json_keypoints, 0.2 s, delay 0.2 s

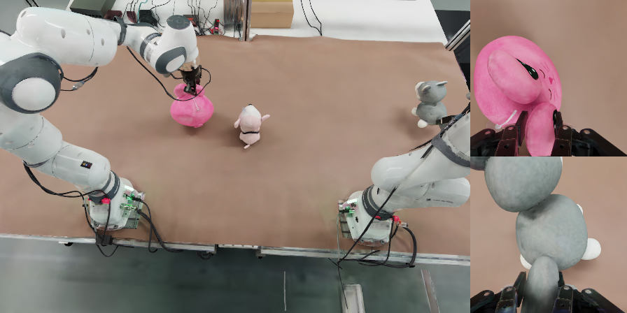R 371 -879 145, 35 23 -91, 19 -97 -18, 39. L 430 208 208, 10 -3 -99, 97 -23 11, 33. Camera -265 7 1064, 41 2 -91, 6 -100 1
{"right": {"points": [329.6, -907.2, 254.1, 365.5, -851.1, 150.2, 376.5, -907.7, 139.9]}, "left": {"points": [417.9, 211.9, 326.9, 456.0, 202.1, 210.5, 404.8, 214.2, 204.7]}}

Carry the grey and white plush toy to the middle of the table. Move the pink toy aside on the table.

{"right": {"points": [349.6, -853.1, 256.1, 385.4, -811.8, 148.8, 391.8, -830.5, 145.6]}, "left": {"points": [354.3, 201.1, 332.8, 377.7, 193.7, 214.9, 358.8, 200.1, 212.4]}}
